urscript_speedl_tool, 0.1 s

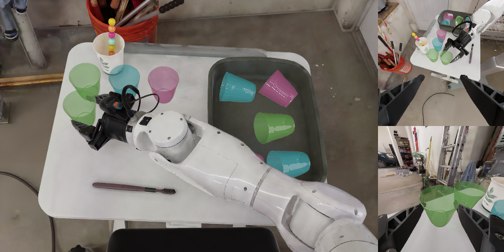R -223 798 498, -82 33 46, 49 -2 87, 63. L -363 633 487, 54 83 15, 27 0 -96, 84. Camera 858, 2 87 50, 100 -3 0

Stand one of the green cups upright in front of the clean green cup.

speedl(in_tool([0.008, 0.000, -0.005, -0.03, 0.03, 0.00]), a=5) # right
rq_move(19) # right
speedl(in_tool([0.000, 0.000, 0.000, 0.00, 0.00, 0.00]), a=5) # left
rq_move(0) # left
